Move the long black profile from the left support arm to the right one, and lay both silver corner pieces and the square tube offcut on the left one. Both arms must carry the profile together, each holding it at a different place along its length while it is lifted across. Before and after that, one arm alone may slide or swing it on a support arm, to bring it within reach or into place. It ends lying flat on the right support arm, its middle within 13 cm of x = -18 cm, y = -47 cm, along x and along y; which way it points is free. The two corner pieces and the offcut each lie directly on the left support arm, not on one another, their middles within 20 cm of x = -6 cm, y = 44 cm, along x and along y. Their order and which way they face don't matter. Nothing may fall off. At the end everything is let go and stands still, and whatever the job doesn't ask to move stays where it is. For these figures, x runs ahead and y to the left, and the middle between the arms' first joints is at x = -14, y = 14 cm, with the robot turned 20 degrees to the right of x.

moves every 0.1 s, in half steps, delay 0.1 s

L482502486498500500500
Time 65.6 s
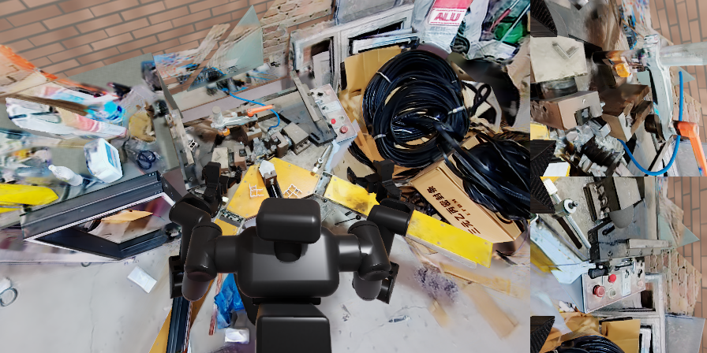C572 R599765355480559578597499526106e593754235 L457766353511558581599500486105e433754233

L466502473496500501500
L441504456494498503500
L425506444492498503500e445438427
L409508428488496504500e438412408
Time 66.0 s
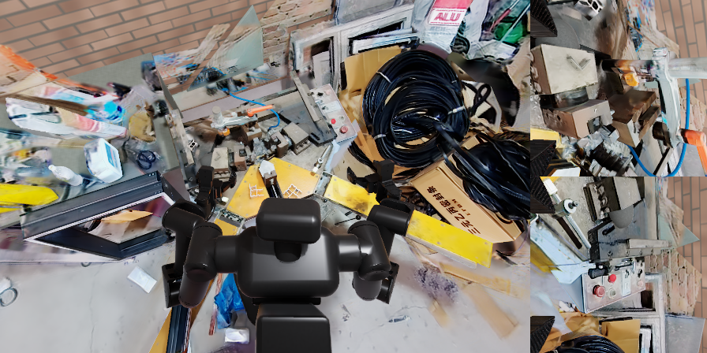C572 R599765355480559578597499526106e593754235 L450766347512560579599499486105e430749225

L396512420486496504500
L395514412486496504500
L394516406485496506500
L401516399484496504500
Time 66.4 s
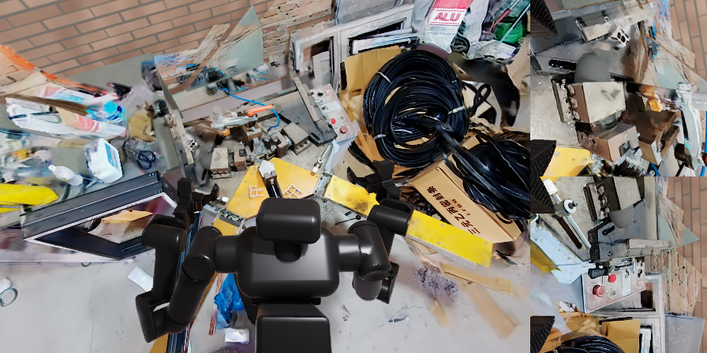C572 R599765355480559578597499526106e593754235 L432767331511566574599499487105e424731207

L405514396484496504500
L410516390482494505500e532378429
L416516389482494505500e534378441
L425518381482496503500
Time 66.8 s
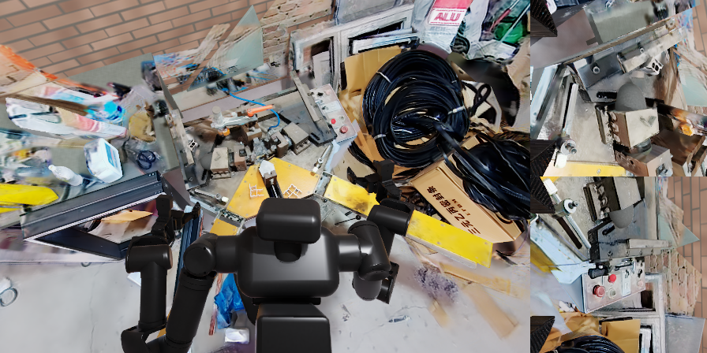C572 R599765355480559578597499526106e593754235 L415769311509573568599499488105e430709191

L430516379482496503500
L438514375482496503500
L444512375484496504500e542398484
L453512371484496502500e539396490
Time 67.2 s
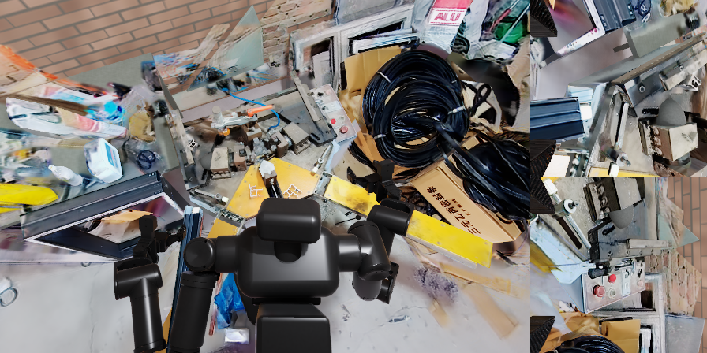C572 R599765355480559578597499526106e593754235 L402772288507580560599500490105e440691184

L462518362480496501500
L473516364482496503500
L481512367484496502500e526412512
L491512364482496501500e505392523
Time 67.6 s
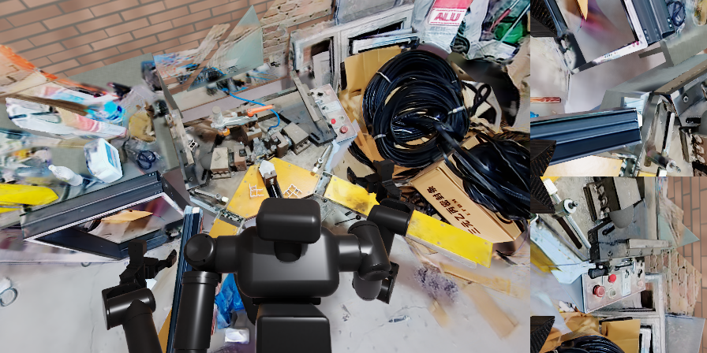C572 R599765355480559578597499526106e593754235 L395774263504586551600501491105e448675183

L496514357480496499500
L506514360482498501500
L513512361484496500500e500434526
L521512360484496500500e497444525
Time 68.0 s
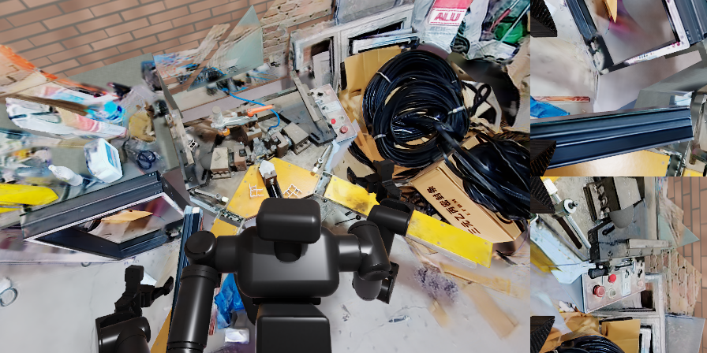C572 R599765355480559578597499526106e593754235 L395776237503591542600501492105e450658187

L527512363482498501500
L534512366484496498500
L536510372486496500500e499480510
L541508373486496500500e497484508
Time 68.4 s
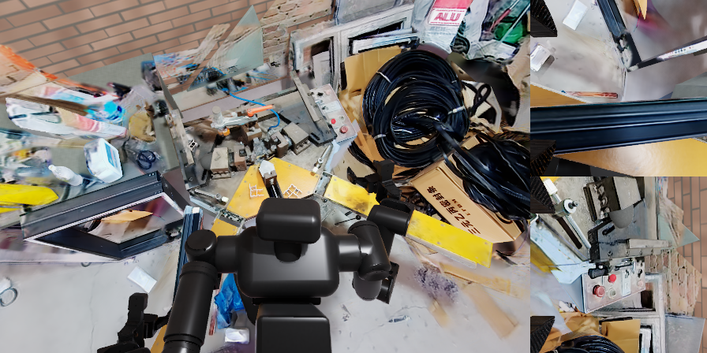C572 R599765355480559578597499526106e593754235 L400779210502595532600500494105e451652190

L547508376486498498500
L543508391488498500500
L539508406490496501500e494500501
L531506431494498501500e480496505
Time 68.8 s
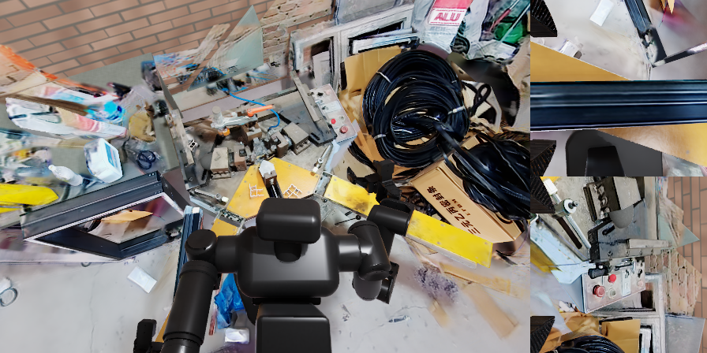C572 R599765355480559578597499526106e593754235 L409780188501597524600500495105e452651191

L526502444494500499500
L514500470
L505500489e490498503
Le488498504
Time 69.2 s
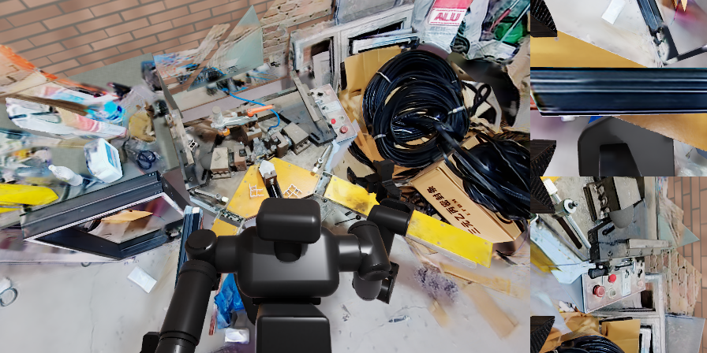C572 R599765355480559578597499526106e593754235 L413781179501598521600500495105e450650191

hold
hold
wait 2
L502516498
L502534498
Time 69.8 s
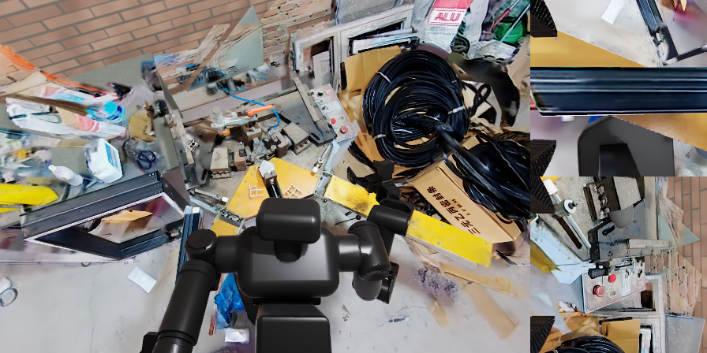C572 R599765355480559578597499526106e593754235 L413781179500598521600501495105e448651191

L506554501500498498493e455528494
L507566503500498498493e443534494
L511566505500500498493
Re513494494 L507562507
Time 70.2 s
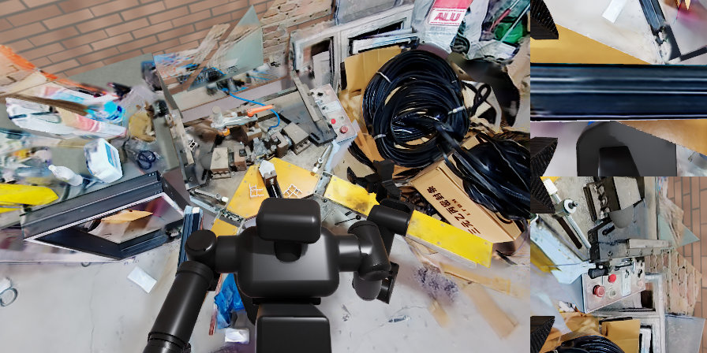C572 R599765355480559578597499526106e594754235 L413791179500598520600501496100e442656190

Re515492494 L503548510e456530500
R506500497 L501538510e449522507
L507518503499502496460
L506506499500500498460
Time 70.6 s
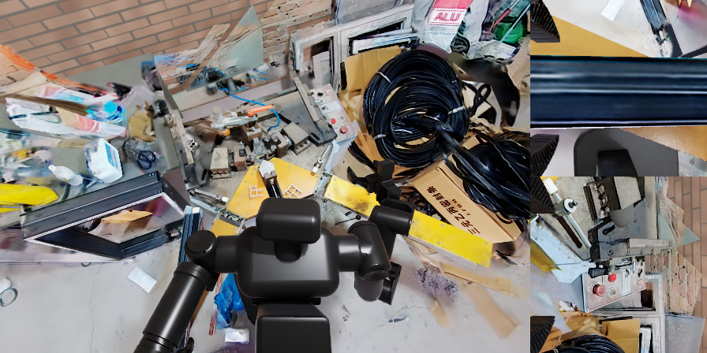C572 R599765355480559579597499526106e595754234 L413800180500598521600501496095e435661189

L502502498500500500460
L502502500500500500460
L500502500500500500460
L500500500500500500460
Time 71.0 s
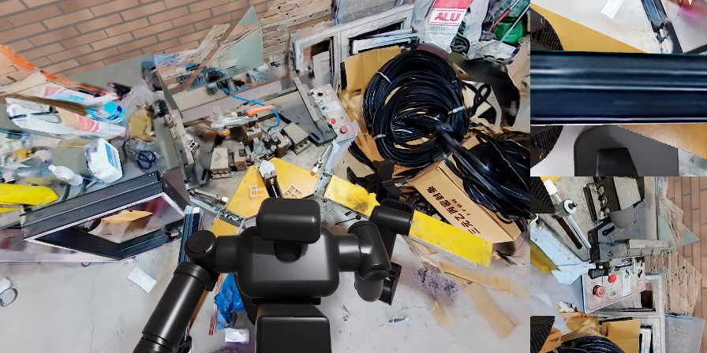C572 R599765355480559578597499526106e595754234 L414800180501598521600500496069e435662189

L500500500500500500460
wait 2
L500496500
L500492500
L486490500500506500490
L471488498500514500490e462498516
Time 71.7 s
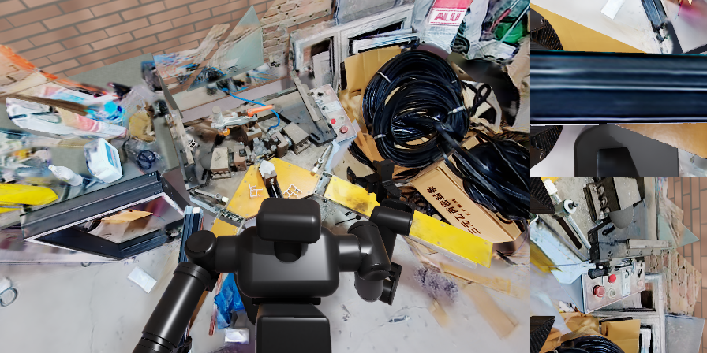C572 R599765355480558578597499526106e595753234 L413800180501598521600500496069e434662190

L453492499500522500490e450506517
Re515492494 L447496497498526498490
R485502492498492498500e529484488 L439498500498532500490
R473504480493484497500 L434500507500536500490
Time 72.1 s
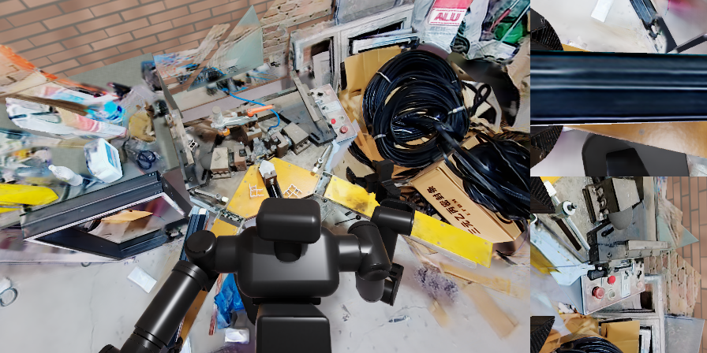C572 R598765355479559578596499527106e597752233 L404799181504598521598500480069e426664192

R445504469492472499500 L434500515500538500490
R432504463492464497500 L434500521498538500490
R419508453489458493500 L438498531498536500490
R407510444487452494500 L442498534500536500490
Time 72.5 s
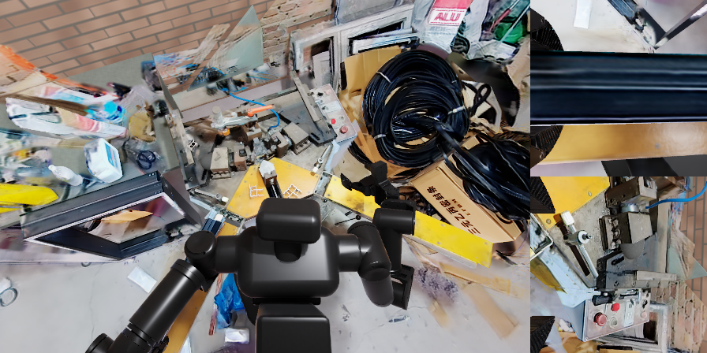C572 R588766348465564569589499546106e605747230 L391799185509598519589500455069e418668196

R401510439487450494500 L450498543500538500490
R402512437489450492500 L452498547500538500490
R402514435489450492500 L460496558500538500490
R402516433488452490500 L467496563500538500490
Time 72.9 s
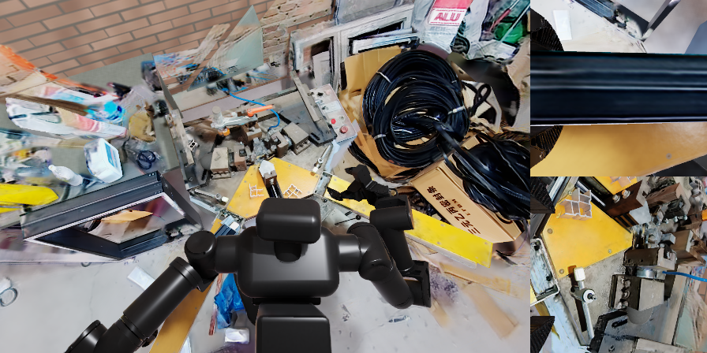C572 R569768336449571548567499574106e618739232 L381799194513598516575500433068e410669201

R403516431492452489500 L480498575500538498490
R403514431495452491500e557460561 L488498585500536498490
R407518428495454491500 L503498594500534500490
R411518428495456491500 L516498597500534500490
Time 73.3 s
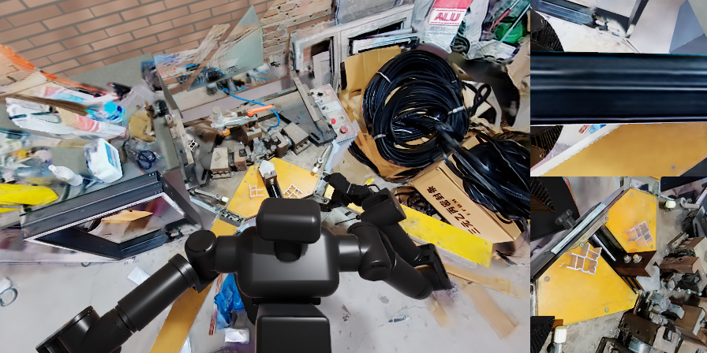C572 R550771323442578526540499592106e629732242 L376799209516598511555500417068e404667208

R410520424495456491500 L534498598502530498490
R413520426497456490500 L540498597502526498490
R414522423499458492500 L550498594502520498490
R414522423499458492500 L555498591502516498490
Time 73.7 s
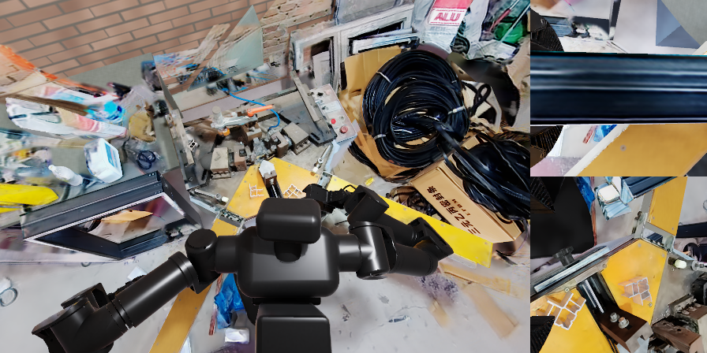C572 R533775309444582506511500599106e632731263 L382799227518598507538500407068e402662213

R418524419499460492500 L561500588502512498490
R420522422501460494500 L565500586502510498490
R433520429501466494500 L561500572502506498490
R445522441501472494500 L557500563
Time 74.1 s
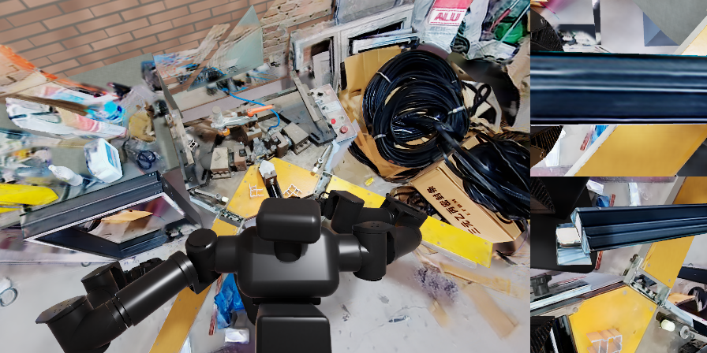C572 R517780294448585492485500599106e622736284 L392800243518598505531500405068e402660214

R459518455499478496500 L547500548e501508494
R471516466501484496500 L542500540501504496490e499510494
R486508484501492496500e478490542 L526500525
R495504495e490490526 L512500512
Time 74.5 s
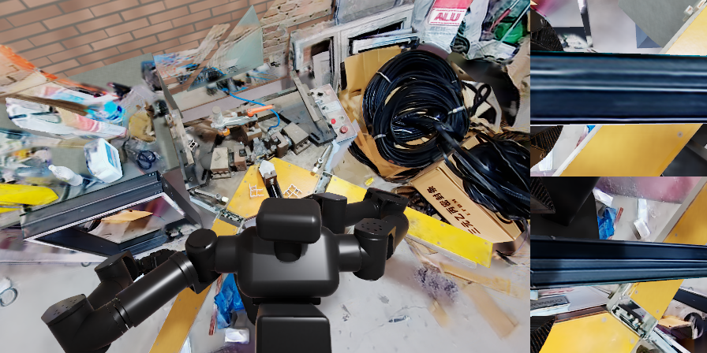C572 R510783284451586485471500596106e612738295 L399800251519598505529499404068e402660214

R497498519 L507500505
L507500505
Re503502493 L507500505
Re505506489 L505500503
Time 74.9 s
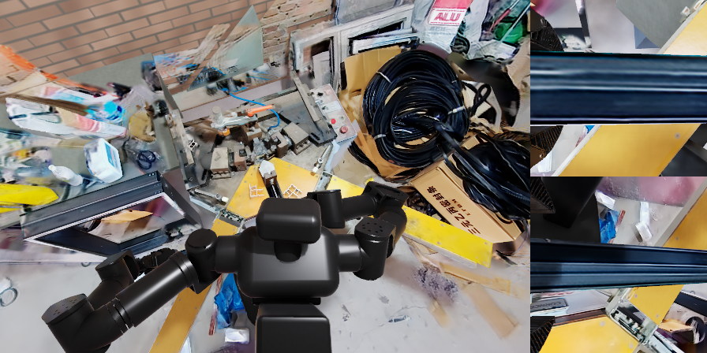C572 R509783285452586485470500595106e611736300 L400800252520598505529499404068e402661214

Re504506487 L502500502
R501502496e504506487 L502498502
Re504506487
R501500494e505506489
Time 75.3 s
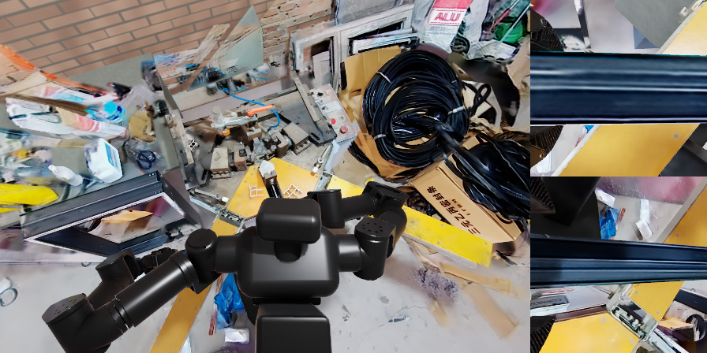C572 R509783286452586486471500596106e610736300 L400800252520598505529499404068e401661214

Re505504489
Re505504489
Re505504489
Re505504489
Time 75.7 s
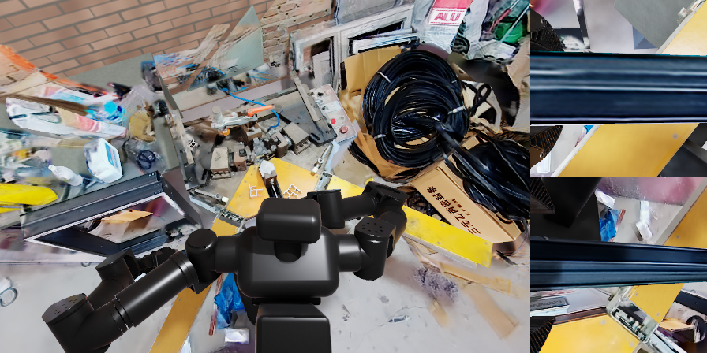C572 R509783285452586485471500596106e611736300 L400800252520598505529500404068e401661214

Re505506489
Re505506489
R498514498
R495530497
R491548495500502498494
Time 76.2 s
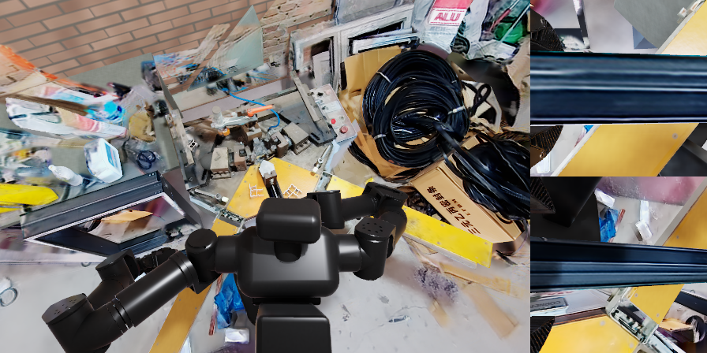C572 R509785285452586485470500596106e611736300 L400800252520598505529499404068e401661214

R487560494500502498494e500486516
R482558490498500498494e493488521
R484554500
R481540497
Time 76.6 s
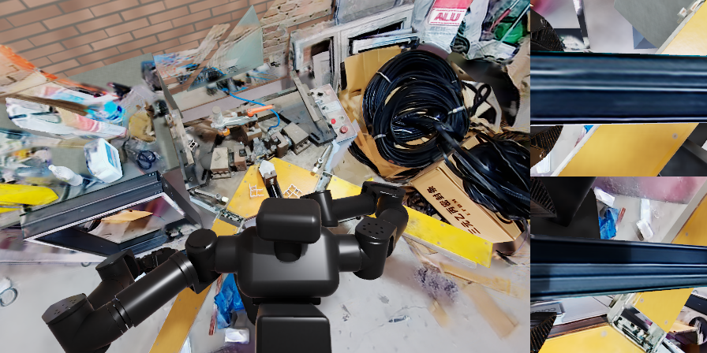C572 R505795283452586485471500596099e611735301 L400800252520598505529499404068e402661214

R485532494
R490516499500500500460
R498506500500500500460
R498500502502500500460
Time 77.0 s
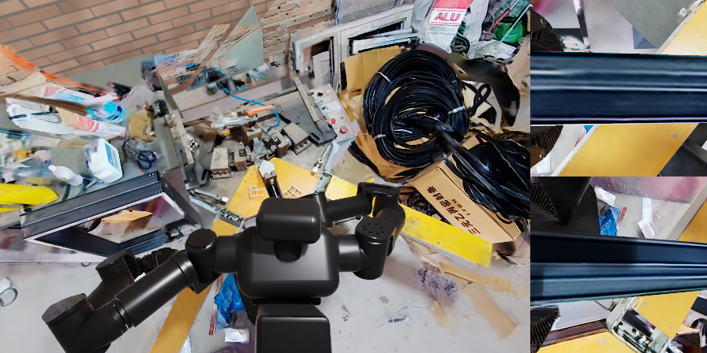C572 R503800283452587485471500596084e608736301 L400800252520598505529499404068e402661214

R498502500500500500460
R500502498500500500460
R500500498500500500460
R500500498500500500460
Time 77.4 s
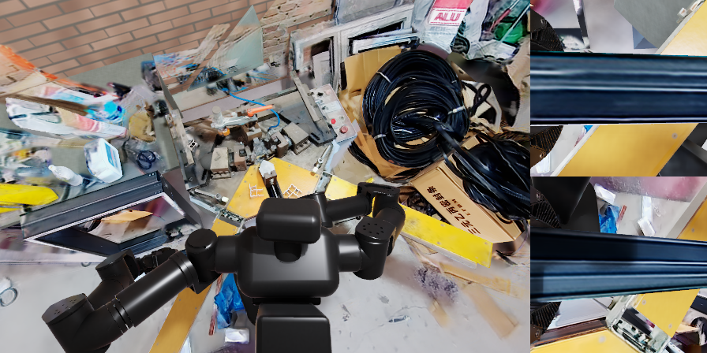C572 R503800283452587486471500596072e608736302 L401800252520598505529499404068e402660214

R500486500e497494510 L500488500
R500470500e494494513 L500474502
R501452508 L503458506502498500490
R504442512 L505450509502498498490
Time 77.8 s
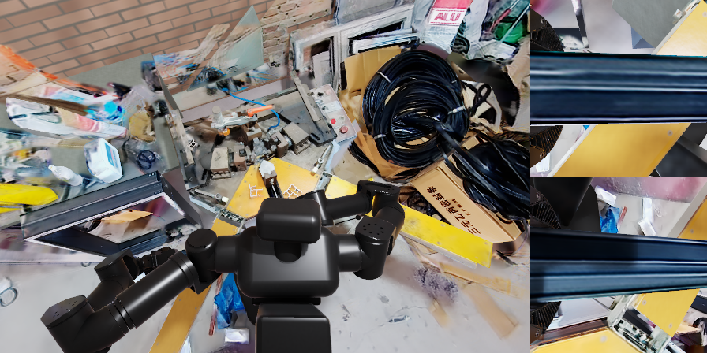C572 R504797283453587486472501596072e608736303 L401796252521598505528499404068e403658213

R506450511 L508456511501500496490
R504460512 L506466513
R501476506e505480518 L503482508
R498488502e502482516 L500494502
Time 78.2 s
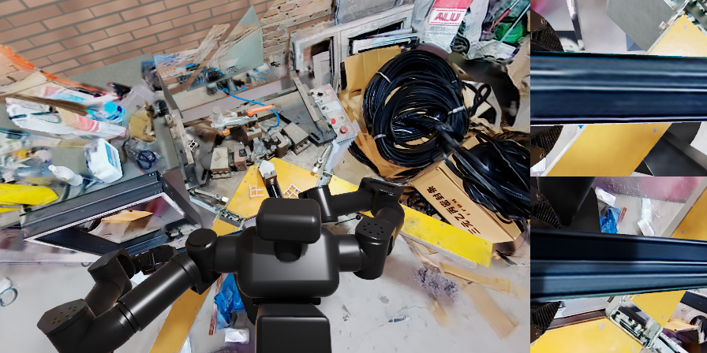C572 R506789285453587486472500596072e608735304 L403789254523597506528499404068e407654212

R496496503
R496496501
R496496501
R496496501
R498496500
R498496500
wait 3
R511498507 L511498508502500498490
R526498514502500498490 L525498519501500496490
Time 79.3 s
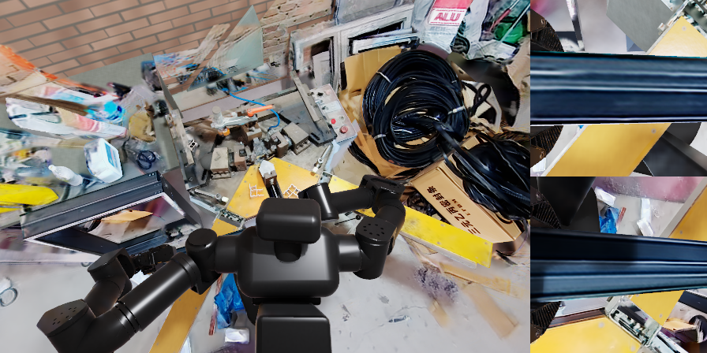C572 R506788285452587486471500596072e609732306 L403788254523597506529500404068e408653212

R544500522503502493490 L542498528503500493490
R550500525501502492490e542440512 L547498534503502493490
R561502530501502492490e554426509 L558498540503502492490
R570504537503502490490 L566498549505504491490
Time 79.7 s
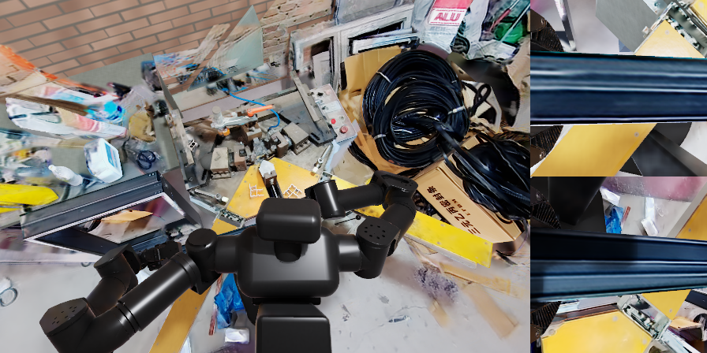C572 R513787289454588487472500596072e617723306 L411788259526596507529499404068e407654212

R582504539502504488490 L576496554505504489490
R585502541503504490490 L581496555505504489490
R595502545504504487490 L592494564504506487490
R604502548504504485490 L598494567504506485490
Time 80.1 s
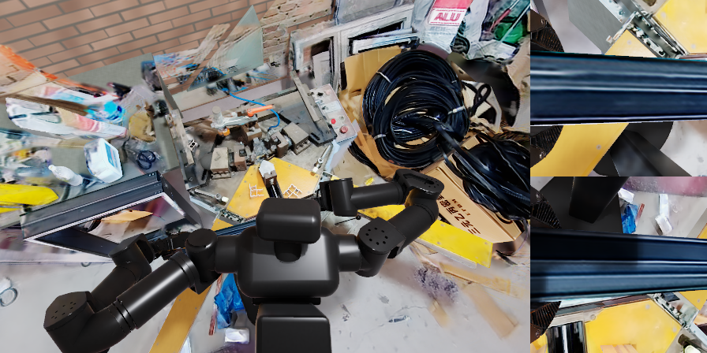C572 R528787298459591489474500596072e629709301 L425787269533594508527499404068e403658214

R610500547502504486490 L603494568506506485490e464556517
R612500547502506486490 L606492566506506487490e459566526
R616502546502508486490 L610492565506504485490
R617504544502508486490 L612492563506506485490
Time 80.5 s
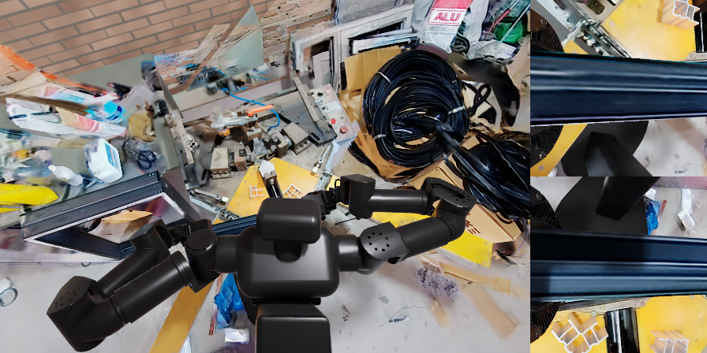C572 R549786308467594492475499597072e640697287 L445787282541591509525499403068e395669220

R617504540500506486490 L611492559506506487490
R617502540500506488490 L611492557506506487490
R620502537502508488490 L615492554506506487490
R622502533502508488490 L614492552506506487490
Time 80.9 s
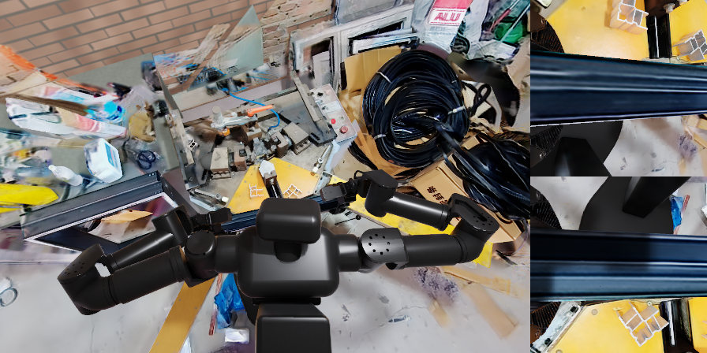C572 R571786316475597495477499597072e646691270 L468786292550586510523498403068e386684238

R621502529500506488490 L614492549506506487490
R623500529500506488490 L614492549508506489490
R623500525502506488490 L613494543507506489490
R626502521502506488490e499472468 L617494540507504489490
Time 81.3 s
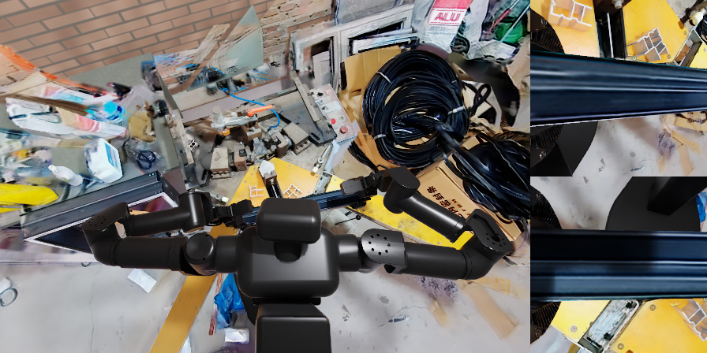C572 R594785322483598497479500598072e647688258 L491786300557581511521498402068e385696270

R630502516500504488490e499472476 L620494534507504489490
R631502512500504486490 L621494529506504487490e578528636
R632502508500506486490 L622494523504504487490e588528621
R630502504500504488490 L620496519505502489490
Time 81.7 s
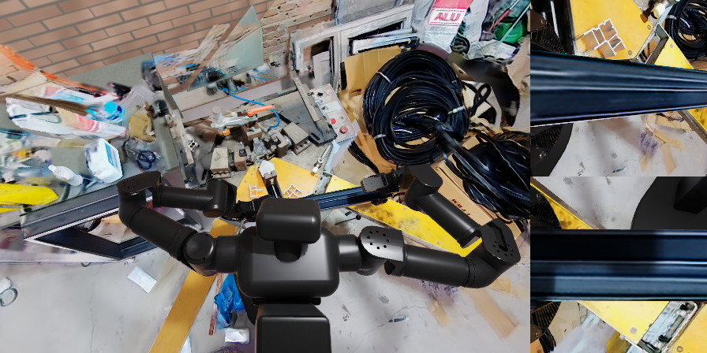C572 R618785326490599498480500598072e646684253 L514786305563577511519499402068e398704299

R633502499500504488490 L623496511505502489490
R637502495500504488490 L624494507504502487490
R636500493500504488490 L626494504504502487490
R636500493502506488490e499486506 L626494504505502489490
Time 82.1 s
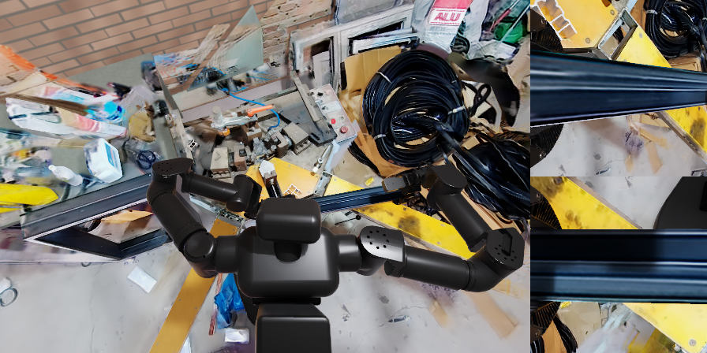C572 R642785326496600499480500598072e646682251 L538786307568572512518499402068e417712315

R634500493502506488490e500488514 L624494503503500490490
R632500491500504488490 L619492501502500488490
R622502493501504490490 L609494503503500490490
R614500492501504490490 L602492504503500492490
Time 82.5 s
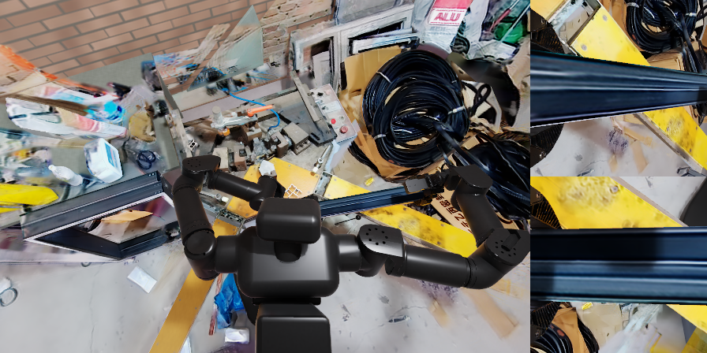C572 R665785326502600501481499598072e646682253 L561786307572568513518499402068e437720321

R604504491499504490490 L591498501503500492490
R596510490499504490490 L583502502503502492490
R578522491499504492490 L565518503503502493490
R565532489499504492490 L553526501503500493490
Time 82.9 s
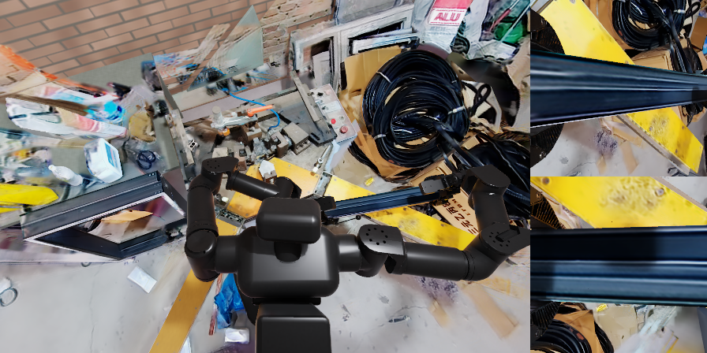C572 R682786326506600502482499598072e647685259 L577788307575565513517500402068e451725322

R547538487497504494490 L534532497
R537536487 L524530497501500496490e513534478
R529528488 L516522500e503532477
R525522488 L512516498
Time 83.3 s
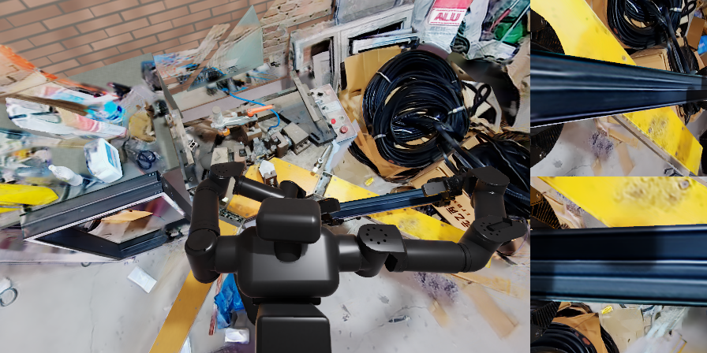C572 R687793326507600502482500598072e646689264 L583794307577563514518500402068e456730319

R521510491499502496530 L508506501500502498533
R515508490499502496530 L504504501500502498533
R512506488498502498526 L500504500500500500529
R511500490500502498512 L498504502502500500515
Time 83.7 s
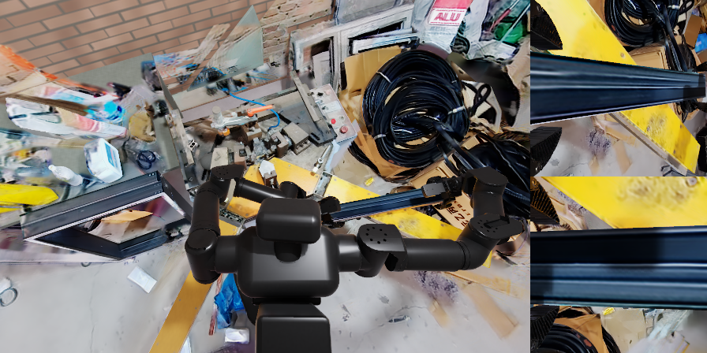C572 R689795326508600502481500598093e646690266 L585795307578561513517499401090e456732317

R513500492 L498504502
R511500492
R509500493
R507500495
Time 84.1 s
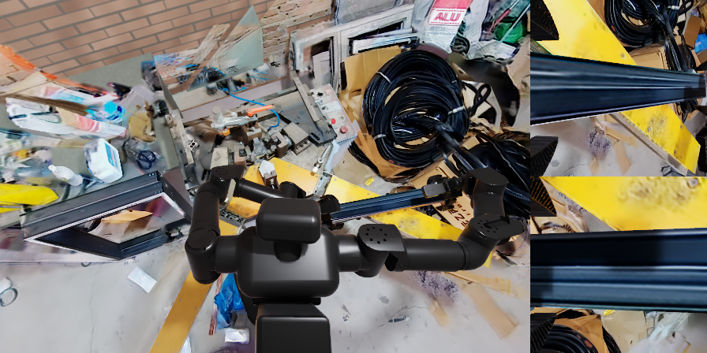C572 R689795325508600502482500598101e646690266 L585795307578561513517500401100e456732317

R504500497
hold
hold
hold
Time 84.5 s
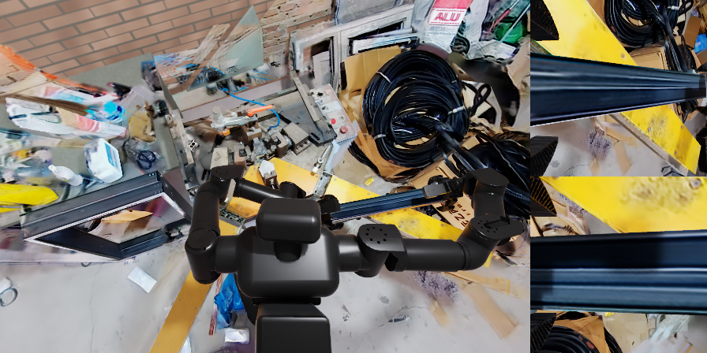C572 R690795325509600502483500598101e646689265 L585796307578561513517500401100e456732318

hold
R500484500 L494480499
R500466500 L488458498
R499442504 L471436508499494504500
R493430507 L454428517497488510500
R483420508 L426448537497474519500e462486505
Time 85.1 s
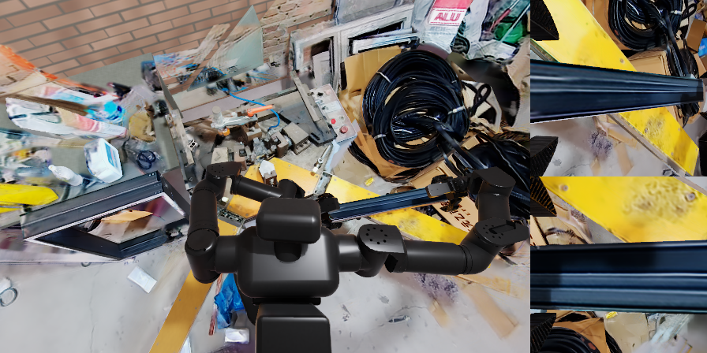C572 R690788323509600500483501599101e647687262 L580788308575564515520499402100e453730319

R473414508 L402470552495464525500e457494498
R467422509 L390492550490460526493
R465434507 L390498548486460526493
R469452506 L385508541484460527491
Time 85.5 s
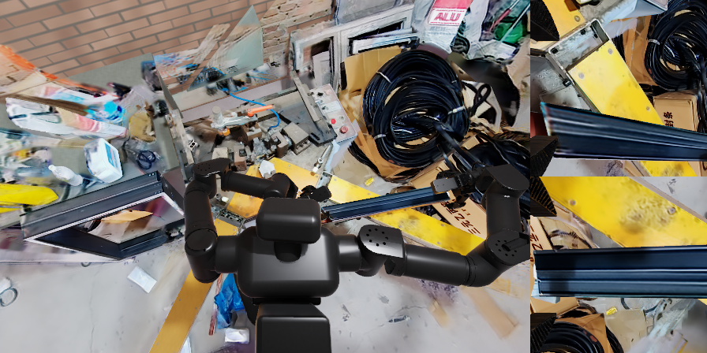C572 R685773323509600501483501599101e646681254 L559784318556578528546500411098e444727319

R475464506 L386510536483460525494
R484480504 L401512530485464520495
R493490505e498488500 L415510526484470518500e462472503
R498496502e499492504 L436508517488478512500e469466508
